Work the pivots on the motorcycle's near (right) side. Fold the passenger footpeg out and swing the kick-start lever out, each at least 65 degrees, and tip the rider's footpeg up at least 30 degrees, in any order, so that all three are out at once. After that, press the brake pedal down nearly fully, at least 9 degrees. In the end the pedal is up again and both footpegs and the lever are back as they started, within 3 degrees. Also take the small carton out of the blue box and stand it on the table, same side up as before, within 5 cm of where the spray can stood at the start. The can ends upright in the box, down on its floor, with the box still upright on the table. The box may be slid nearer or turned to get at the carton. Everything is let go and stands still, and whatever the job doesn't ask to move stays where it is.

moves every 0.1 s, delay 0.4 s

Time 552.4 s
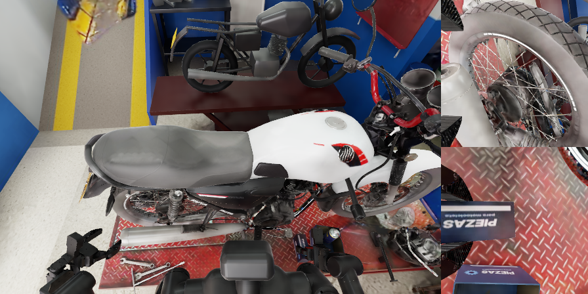C551 R611826333496591542600505500051e624744233 L379748326534557574591499459105e414747230

R494509504
R499502504
R502498504
R502498504
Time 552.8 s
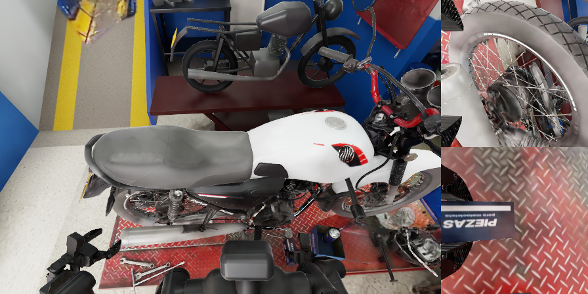C551 R600839331495591541600506500051e620749233 L379748326534557574591499459105e414747230

R502498504
R502498504
R502498504
R501499503
R501499503
R501499502
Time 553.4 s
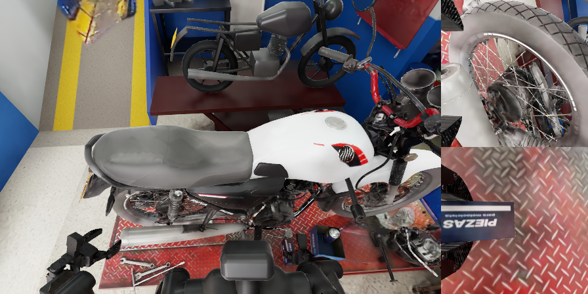C551 R598841331495591541600506500051e619750233 L379748326534557574591499459105e414747230

hold
hold
R501510501
R501520501
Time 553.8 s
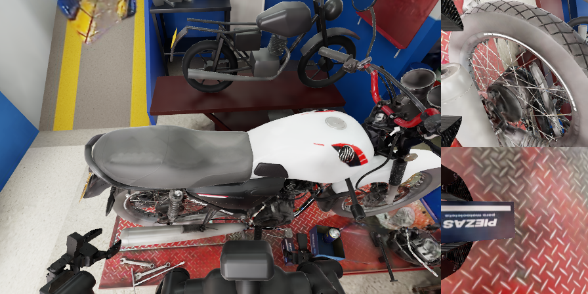C551 R598841332495591542600506500051e619750234 L379748326534557574591499459105e414747230

R498523498
R497521499
R498517500
R499514499
R499507500
R499502500
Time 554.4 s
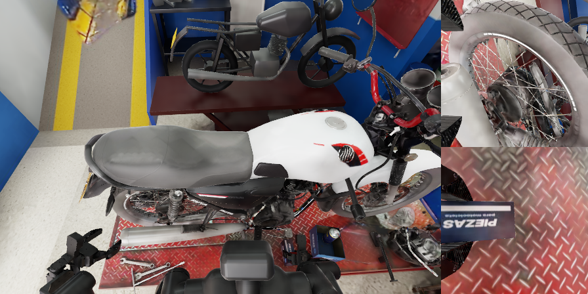C551 R599848332495590542600505500051e618751235 L379748326534557574591499459105e414747230

hold
hold
hold
Re487507496
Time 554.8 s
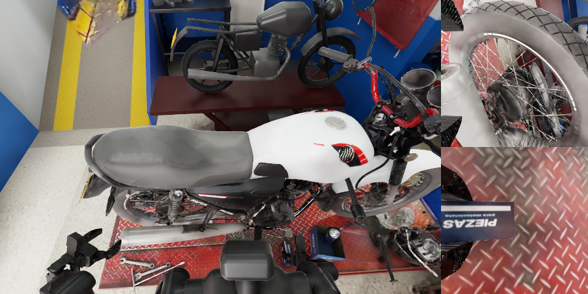C551 R599852332495591542600505500051e617753236 L379748326534557574591499459105e414747230

Re481510494
hold
hold
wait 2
R500500501500500500520 L500500500500500500460
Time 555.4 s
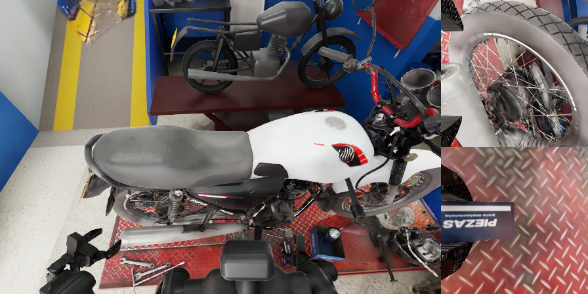C551 R599852332495591542600505500051e614755235 L379748326534557574591499459105e414747230

R500500500500500500520 L500500500500500500460
R500500500500500500515 L500500500500500500464
R500501499500500500506 L500500500500500500479
L500500500500500500494
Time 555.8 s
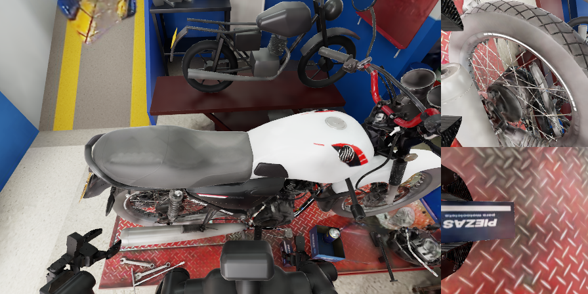C551 R599852332495591542600506500053e613755234 L379748326534557574591499459103e414747230

R500501498
R500502498
R500502498
R500502497
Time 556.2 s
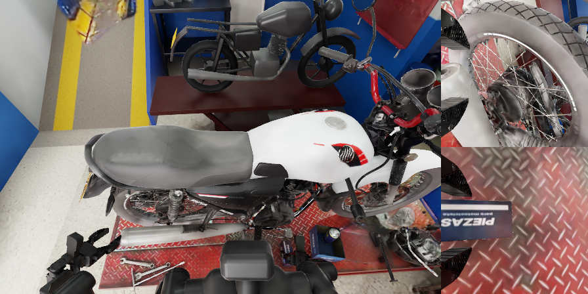C551 R599852333495590543600506500069e613755234 L379748326534557574591499459065e414747230

R501499496
R501496495
R501484491
R502474486 Le498489489
R503462485502498499500 Le497487487
R503454485504497499500 L499501498
R500443487509493498500
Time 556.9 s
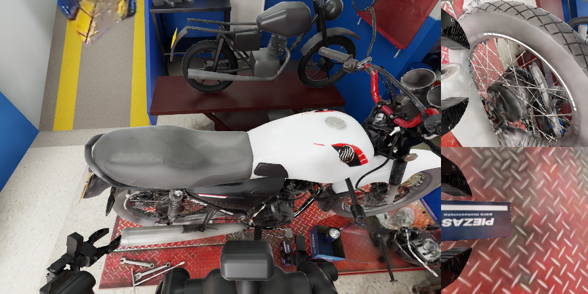C551 R598850332495590543600506500069e613754233 L379748326534557574591499459065e414747230

R499434490514490498500
R497430490514487499500 L511498495501502500500e505496489
R499431490512486499500 L523497490502505499500e511497484
R501431494510484499500 L542496483503508499500
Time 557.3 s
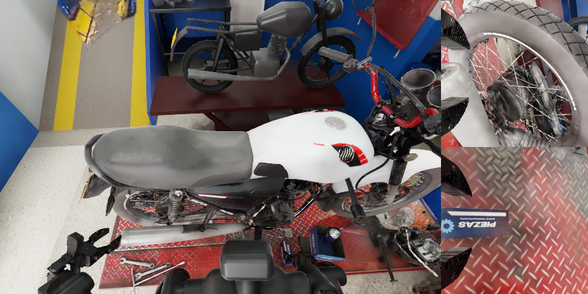C551 R598832328493587548600505504069e615744224 L379748326534557574591499459065e414744227

R503432497508482500500 L557494481505511498500
R506431501506479500500e506447497 L565497485507513499500
R508431504504477499500e511457504 L567500491508513500500e535507479
R504431510507476501500 L567504499507513501500e532503480
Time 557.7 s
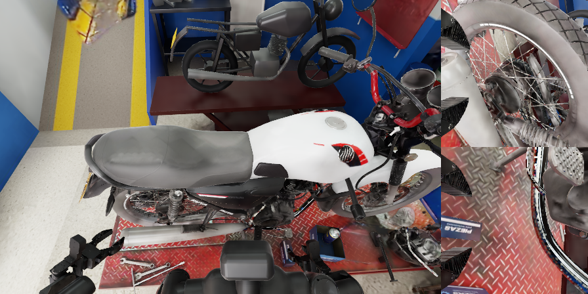C551 R596802327482575563597503525069e617720211 L386747323539555574589499454065e417744223

R500430515510477506500 L563509503506513503500
R493439520514480514500 L562511512507513503500
R486446525518482519500 L560513518508512503500
R480458525518486524500 L555513520508512503500e510500495
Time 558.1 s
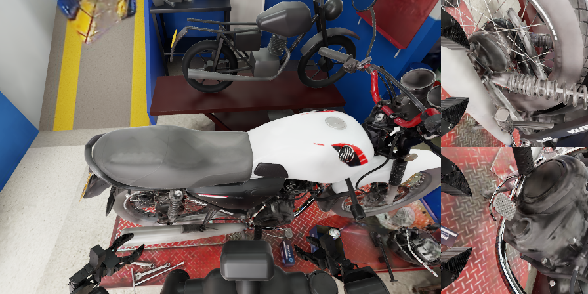C551 R594773328457568560583504555069e620702210 L412746318552547571579504439065e430749216

R477465525518487527500 L551513520507511503500e501495494
R475470524516488527500 L538513513504508503500
R474472525514489526500 L527508509503506501500
R472477526511492519500 L513504505
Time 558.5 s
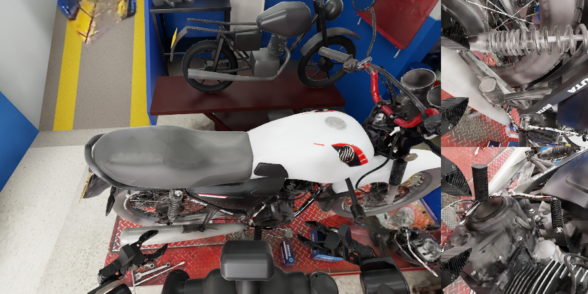C551 R588748336428542555562505578069e627708216 L436750323562542566567515428065e440752213

R470481527508494513500 L505501502e492489493
R475487521504496507500 Le490485491
R482493515 L500503498
R491498508
